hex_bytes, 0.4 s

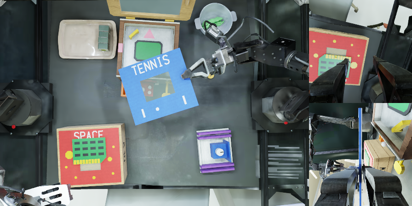R 101 676 98, -94 16 -30, 17 99 -1, 4. L -257 603 -229, -2 96 -27, -96 -10 -27, 39. Camera 886, 2 100 3, 100 -2 0

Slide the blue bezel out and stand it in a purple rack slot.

43573A8FA5144066B1FFF800800800800800800616
